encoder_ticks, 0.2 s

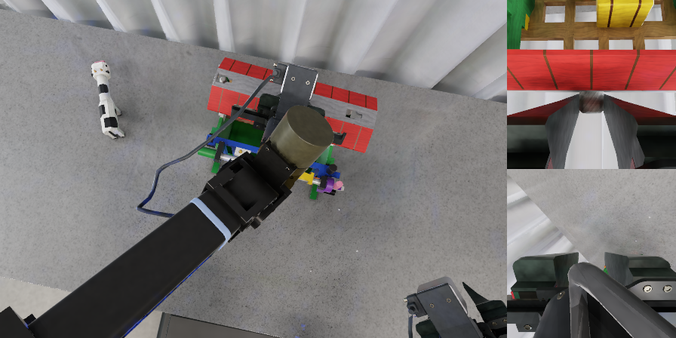R joints -12 61 37 -26 -1 -57, 290 -316 258, 64 -12 -76, -52 66 -54, 34. L joints -35 132 102 -6 -25 -16, 552 -44 248, 85 -9 -53, 10 99 0, 24. Camera 311 -16 768, 21 3 -98, 18 -98 1
1913,2737,2473,1752,2041,1396,34,1649,3551,3214,1984,1767,1863,24

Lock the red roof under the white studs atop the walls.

1913,2737,2473,1752,2041,1396,35,1656,3577,3238,2000,1763,1861,0
